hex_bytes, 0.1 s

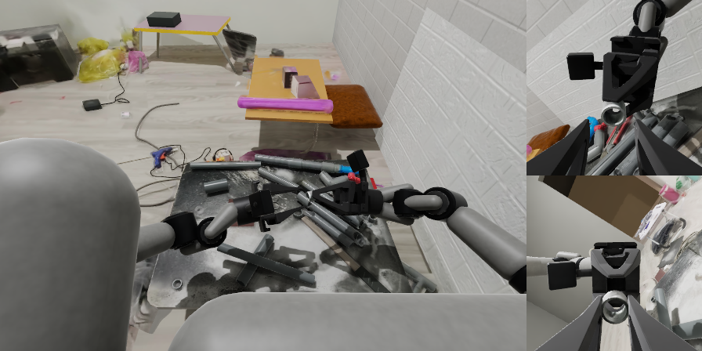R 105 435 346, -99 -17 3, -12 85 52, 20. L 67 436 338, 97 -1 24, 21 53 -82, 36. Base. Camera 611, -1 73 68, 100 2 0

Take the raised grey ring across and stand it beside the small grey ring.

800800800800800800D607F67FF8048017F17FD984800800800
